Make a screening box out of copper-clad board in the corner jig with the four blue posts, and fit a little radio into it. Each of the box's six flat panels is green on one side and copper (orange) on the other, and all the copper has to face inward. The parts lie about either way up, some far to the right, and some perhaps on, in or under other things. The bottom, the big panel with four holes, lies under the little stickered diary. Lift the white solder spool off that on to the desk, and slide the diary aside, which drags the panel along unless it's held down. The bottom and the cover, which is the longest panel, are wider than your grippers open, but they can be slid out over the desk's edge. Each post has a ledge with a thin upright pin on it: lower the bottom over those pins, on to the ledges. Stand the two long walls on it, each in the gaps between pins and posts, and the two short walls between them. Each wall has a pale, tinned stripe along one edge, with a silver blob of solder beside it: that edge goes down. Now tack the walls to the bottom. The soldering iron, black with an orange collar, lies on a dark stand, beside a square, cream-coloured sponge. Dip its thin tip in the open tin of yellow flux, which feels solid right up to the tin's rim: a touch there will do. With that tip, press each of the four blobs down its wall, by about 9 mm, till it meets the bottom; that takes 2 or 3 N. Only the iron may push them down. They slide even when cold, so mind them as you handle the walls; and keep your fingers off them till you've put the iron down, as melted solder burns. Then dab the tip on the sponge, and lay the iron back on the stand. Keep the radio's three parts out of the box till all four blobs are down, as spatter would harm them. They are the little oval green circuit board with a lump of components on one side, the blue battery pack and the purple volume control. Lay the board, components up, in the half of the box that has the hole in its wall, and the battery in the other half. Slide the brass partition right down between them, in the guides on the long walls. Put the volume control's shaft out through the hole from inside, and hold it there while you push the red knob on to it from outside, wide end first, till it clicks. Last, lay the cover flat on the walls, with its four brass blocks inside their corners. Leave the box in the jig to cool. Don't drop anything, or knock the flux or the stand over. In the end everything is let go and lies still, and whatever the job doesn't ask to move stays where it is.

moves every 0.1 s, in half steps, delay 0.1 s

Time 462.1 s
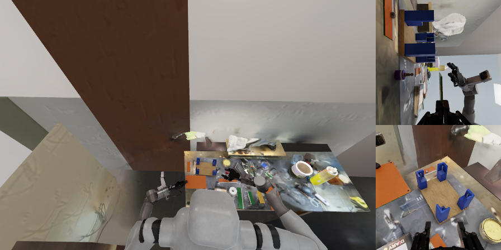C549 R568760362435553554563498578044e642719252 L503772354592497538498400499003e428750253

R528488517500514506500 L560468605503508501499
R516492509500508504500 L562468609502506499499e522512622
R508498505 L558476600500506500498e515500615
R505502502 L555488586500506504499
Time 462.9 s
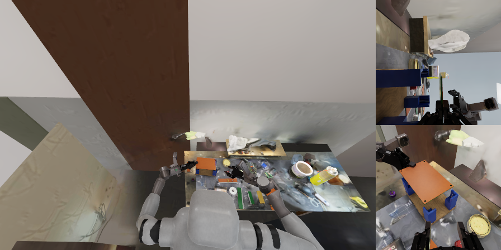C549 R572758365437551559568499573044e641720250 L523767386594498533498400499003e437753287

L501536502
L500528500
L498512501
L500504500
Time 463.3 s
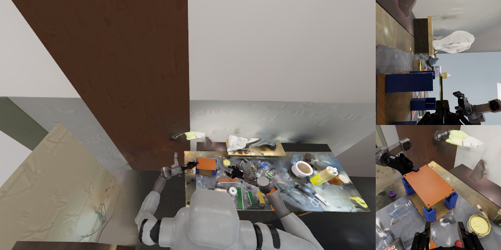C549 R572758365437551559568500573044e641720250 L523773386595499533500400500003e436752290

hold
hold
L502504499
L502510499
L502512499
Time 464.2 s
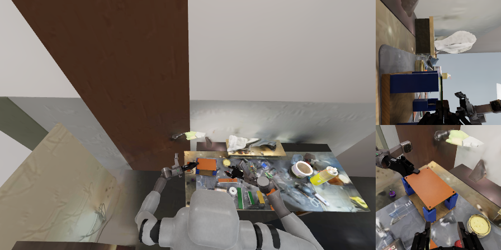C549 R572758365437551559568500573044e641720250 L524775386594499533499400500003e436751291

L497508499
L498508501
L498508501
L498506501
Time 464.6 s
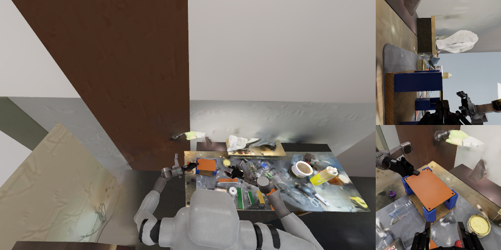C549 R572758365437551559568500573044e641720250 L524776385595499533499400500003e435751292

hold
Le492494507
Le492494507
hold
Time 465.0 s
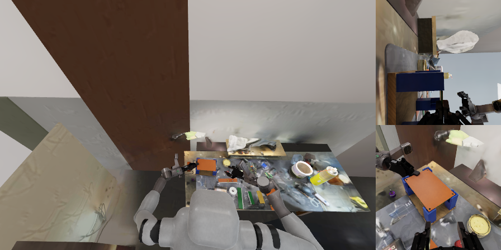C549 R572758365437551559568500573044e641720250 L524776385595499533499400500003e434750292

hold
hold
L498504501
L498506501
L500510500
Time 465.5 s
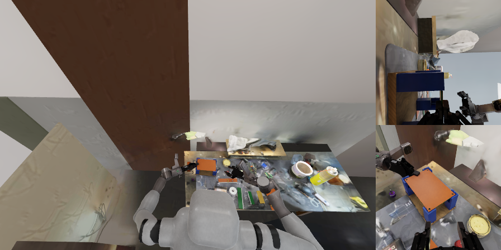C549 R572758365437551559568500573044e641720250 L524777385595499533499400500003e434750292

L500510500
L500512500
L500514500
L500516500
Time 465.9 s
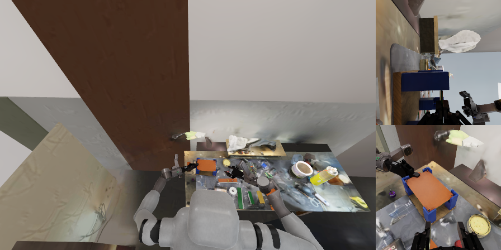C549 R572758365437551559568500573044e641720250 L524779385595499533499400500003e434750293

L500518500
L501516502
L501514502
L500510500
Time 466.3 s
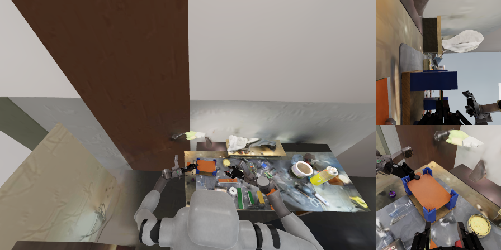C549 R572758365437551559568500573044e641720250 L524782385595499533499400500003e435750294

L500508500e497494508
L500504500e495494508
hold
hold
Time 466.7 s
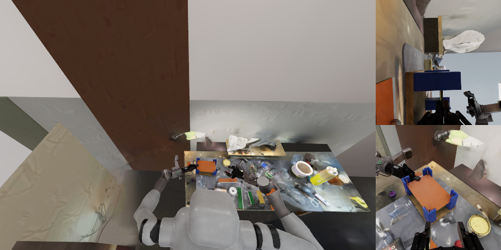C549 R572758365437551559568500573044e641720250 L524783385595499533499400500003e435749295

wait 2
L500502500500500500514
L500502500500500500511
L500502500500500500509
hold
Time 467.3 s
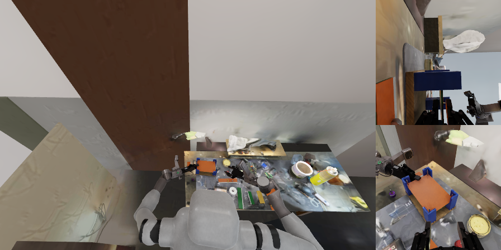C549 R572758365437551559568500573044e641720250 L524783385595499533499400500013e434749295

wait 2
R502504495502494495500 L488500503
R505508490503486490500 L475500503
R510516481505472481500 L463496504
R514522475509464475500 L458490502
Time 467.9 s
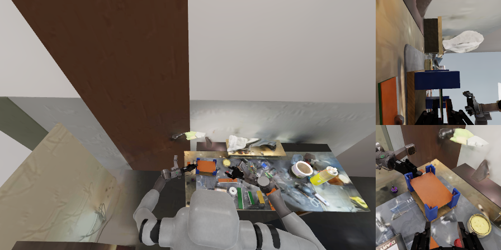C549 R572759362435554553560494580044e643716251 L520783385595499532499400500013e432748294

R519528467511454468500 L452472499
R522532457511446463500 L453462495503500503500
R529532454514442460500 L476454494510498515500
R531532453514442460500 L498448494516494524500
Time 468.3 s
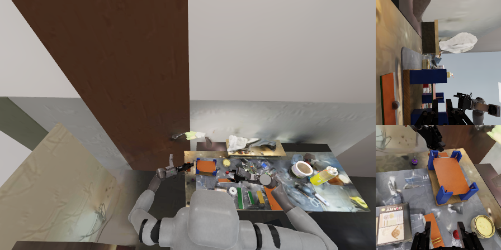C549 R576766354433566534523475594044e647707256 L512777386594504534505400497013e425746291

R530532452514442460500 L521420483525492535500
R529528452517442461500 L531406475531490546500
R530528452516442464500 L544388464533490547507
R529528448513440463500 L546392458531488546507
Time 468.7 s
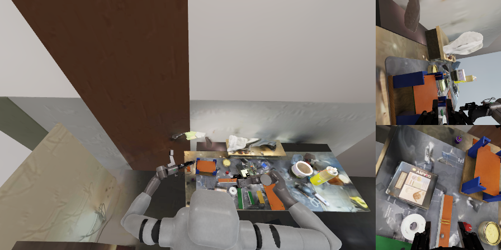C549 R583773343444581516474465590044e648703259 L516762383586526544537409481015e419744285

R527528449513440463500 L543402457529488540507
R526526451513440463500 L539414463526490535500
R526526451511440463505 L533432470519494527500
R524526452511440463505 L528440474516496519500
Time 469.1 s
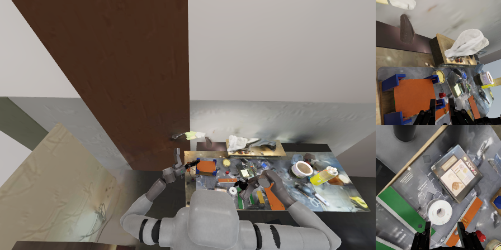C549 R590779333465594503430472566045e648703260 L523746377572539557562427472021e419743286

R519526456508444467500 L518460485511496513500
R517524457505448470500 L515472488507498508500
R513520467505456474500e502496510 L507488495
R510518470503464475500e502494510 L505492496
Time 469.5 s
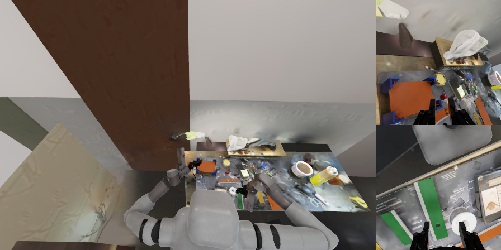C549 R594784325486599499407488535048e648704261 L525741375568541561568433470021e421744290

R511512479505472479500
R506510483502476484500
R503508486500484489500
R497504493500490494500
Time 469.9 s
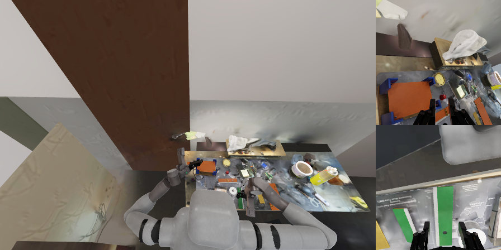C549 R597787321499600500402499519048e648704263 L525741375568541561568433470021e421744290

R499502496501494497500e502490506
Re504486505
R504498500
hold
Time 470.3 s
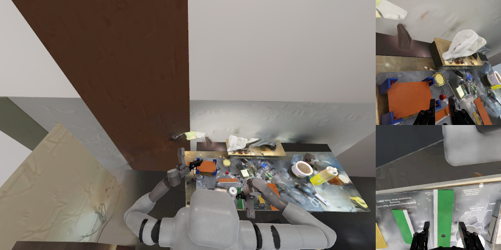C549 R596787321500600500401500517048e648704263 L525741375568541561568433469021e421744290

hold
hold
R502512499
R503526501
R499536498
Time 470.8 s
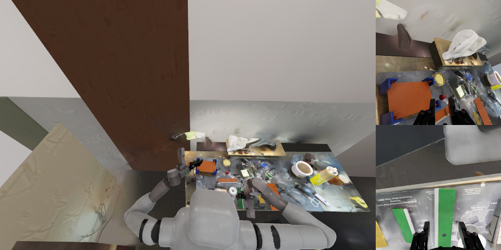C549 R597789322501600501401501517048e648705263 L525741375568541561568433469021e422744290

R499536498
R499526496
R499518496e502496510
R499514498e502490510
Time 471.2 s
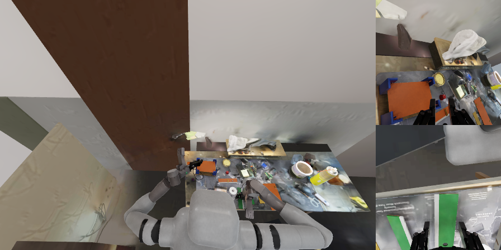C549 R596795321500600500401500517048e647707264 L525741375568541561568433469021e422744290

R505508502
R503506503
R501506502
R500504500500500500460
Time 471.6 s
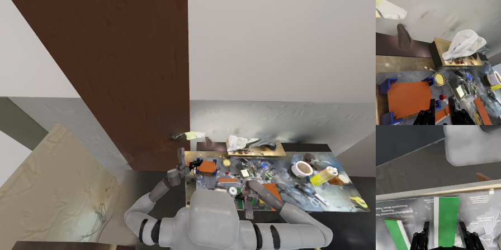C549 R597796321501600500401500517048e647707265 L525741375568541561568433469021e422744290

R500502500500500500460
R502502499500500500463
R502502499500500500465
R502502499500500500465
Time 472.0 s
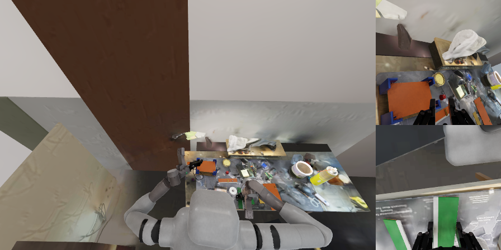C549 R596796322500600501401500516036e647707265 L525741375568541561568433469021e422744290

R502502499500500500465
hold
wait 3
R501486497 L509504507
R501468497 L517510515
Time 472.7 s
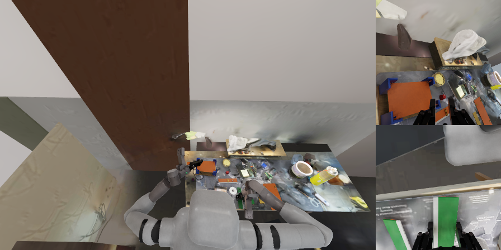C549 R596796321500600500401500517036e647706265 L526741375568541561567433469021e422744290

R496448512501500504490 L520514518
R494436524503500507490 L521514520
R475434553511498517490 L517510515
R459434576516498526490 L512508508
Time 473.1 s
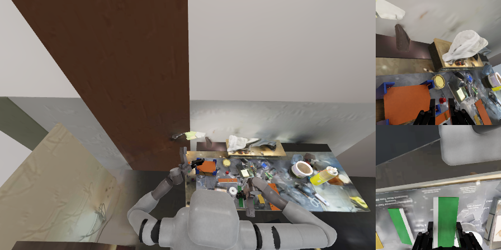C549 R593784325493600502402493516036e648703265 L529743378568541561568433469021e425745293

R435434592521500532490 L506504504
R417434601526500535490 L501502502
R404434600528496534490 L499502503
R401436599528496534490
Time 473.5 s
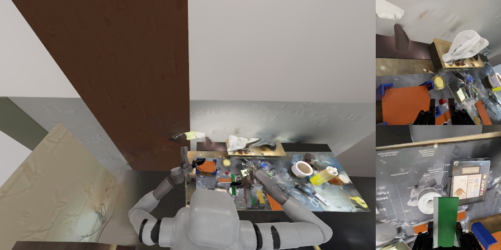C549 R578772344471594518406468512036e646709270 L530743378568541561567433469021e426746293

R396438596529496536490e471558546
R395440595528494534490e463562549
R398446585525494531490
R398452574522492530490
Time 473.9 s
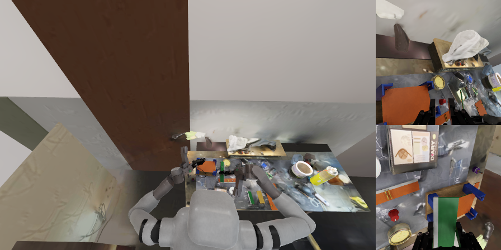C549 R557760363449579534416446500036e639721278 L530743379568541561567433469021e426746293

R409464557518492525490
R416472544516490519490
R432482529511490513490
R442488521507492508490
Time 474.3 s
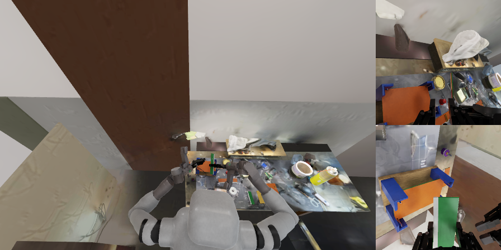C549 R541754372437567539424436488036e631730286 L530744379568541561567433469021e426746293

R460494513504496505490
R472494506502496506490
R489498504
hold
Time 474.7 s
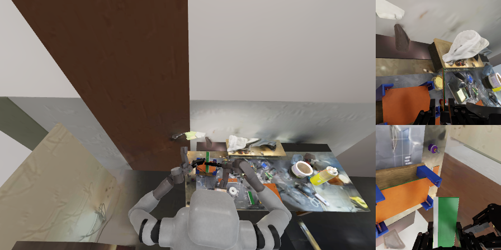C549 R535753374434564539427434485036e627733289 L530744379568541561567433469021e427746293

hold
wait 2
L511504506
L521510511
L531512514
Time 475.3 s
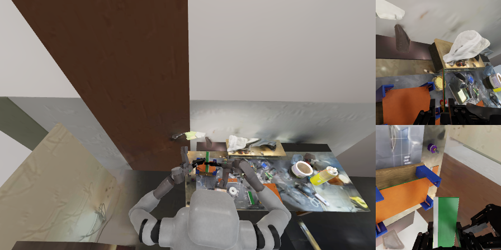C549 R535753374434564539427434485036e626733289 L532745380568541561568433469021e428746295

L532512515499500503500
L527510515
L522508513
L514508509
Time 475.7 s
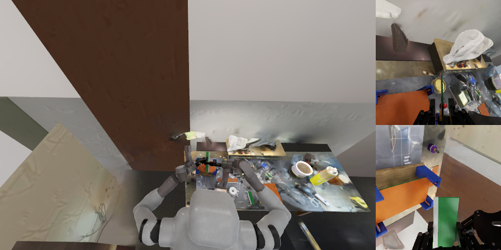C549 R535753374434564539427434485036e626733289 L537747383567542561569434470021e433747298

L512506508
L507502506500500500479
L505500502500500500479
L502498499502500499489
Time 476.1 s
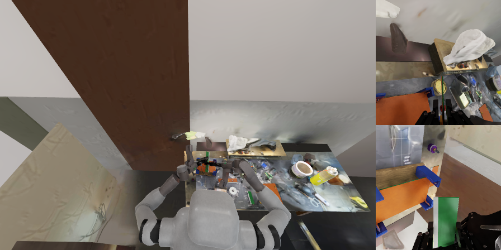C549 R535753374434564539427433485036e626733289 L538748384567542561569434470003e434747299

hold
hold
hold
hold
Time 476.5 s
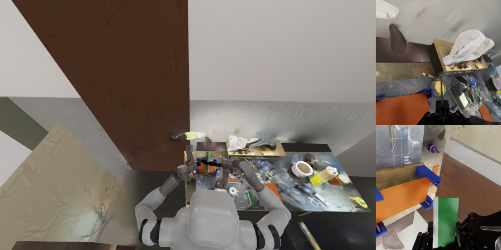C549 R535753374434564539427434485036e626733289 L538748384567542561569434469003e434747299

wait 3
R502500499500500500514
R502500499500500500514
R500500500500500500513
hold
hold
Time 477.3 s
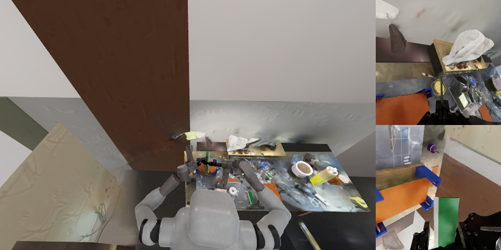C549 R535753374434564539427433485049e627732289 L538747384567542561569434469003e433747299

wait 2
R510490494 L495502504501508504499
R519482488 L491502505505516507499
R535472484499504498500 L482504509510526515499
R543470479497506499500 L480506510514536520499
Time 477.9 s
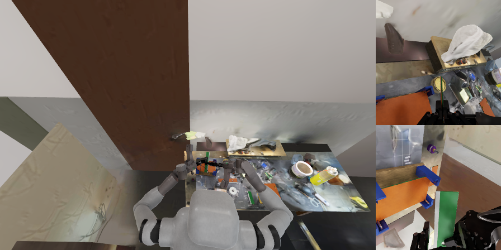C549 R538750372434564538427433486049e629730287 L537748383572543554567439459003e430743301

R545492483489514500500 L485514506519546527499
R542520488480524499500 L491522499521554532499
R549544487467536498500 L502526489521556537499
R556554484459544499500 L508524486522556539499
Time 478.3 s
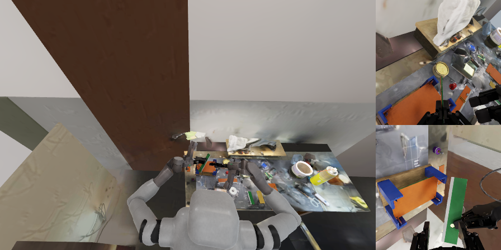C549 R548752369441570540426433508049e634727283 L536753382578553532556461427003e425732311

R562562482454550499500 L517524478521558537499
R565566479452552497500 L517524478522558539499
R564566477451554496500 L519524478519556538499
R565566479451556496500 L521520477518554536499
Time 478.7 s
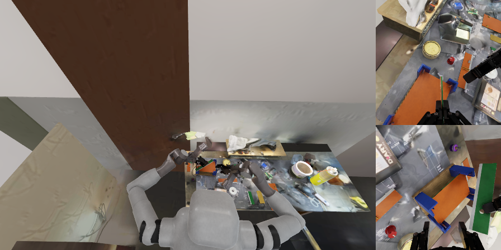C549 R561765366457584533438446557049e636725280 L540758376571570508527484405003e428717323

R561562480454554497500e510480509 L517518483517548532499
R559562481454554497500e510476515 L515514483515542528499
R565556485457552493500 L513514489514534525499
R556550484459548494500 L511514489512528519499
